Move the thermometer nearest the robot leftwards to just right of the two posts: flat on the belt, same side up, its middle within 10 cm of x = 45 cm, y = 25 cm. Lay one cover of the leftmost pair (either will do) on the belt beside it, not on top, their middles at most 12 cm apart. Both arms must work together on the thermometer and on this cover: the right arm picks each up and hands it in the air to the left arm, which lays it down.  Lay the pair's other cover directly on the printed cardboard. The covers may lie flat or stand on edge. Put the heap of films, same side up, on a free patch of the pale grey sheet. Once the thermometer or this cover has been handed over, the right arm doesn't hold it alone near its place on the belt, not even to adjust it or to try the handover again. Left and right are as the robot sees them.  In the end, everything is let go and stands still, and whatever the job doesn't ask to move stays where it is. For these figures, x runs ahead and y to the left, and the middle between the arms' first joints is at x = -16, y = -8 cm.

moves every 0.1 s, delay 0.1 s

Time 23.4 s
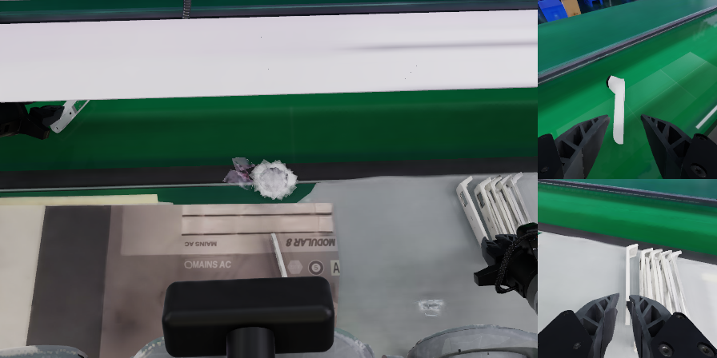C566 R588754338481571568596500527015e614633275 L407750398539571559584500445038e396704282

R501505503
R502511505500498500500
R501513505
R501513504
R500513504
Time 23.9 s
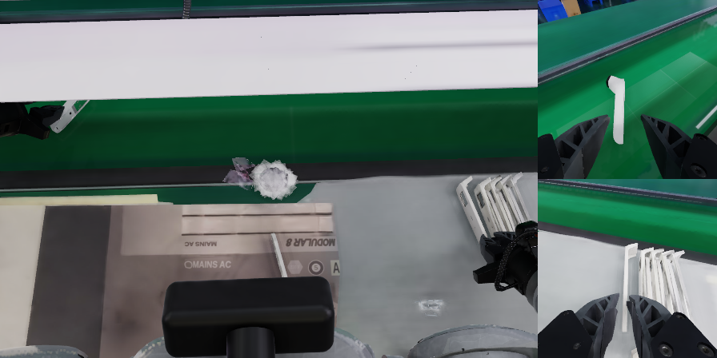C566 R588758340479570568596501528015e615636275 L407750398539571559584500445038e396704282

R500513503
R499512503
R499512503
R500508501499500499485
